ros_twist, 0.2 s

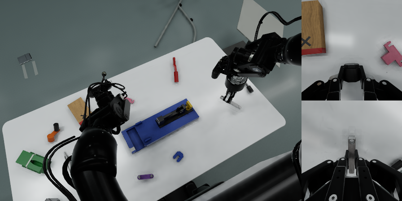R 337 -328 45, -15 -8 -99, 47 -88 0, 14. L 517 170 45, 33 4 -94, 9 -100 -1, 32. Camera 136 167 847, 40 -20 -89, -45 -89 0

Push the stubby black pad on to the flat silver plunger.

right_twist: {linear: {x: -0.002, y: -0.002, z: 0.000}, angular: {x: 0.00, y: 0.00, z: 0.00}}
right_gripper: {position: 0.000}
left_twist: {linear: {x: -0.002, y: -0.002, z: 0.000}, angular: {x: 0.00, y: 0.00, z: 0.00}}
left_gripper: {position: 0.000}
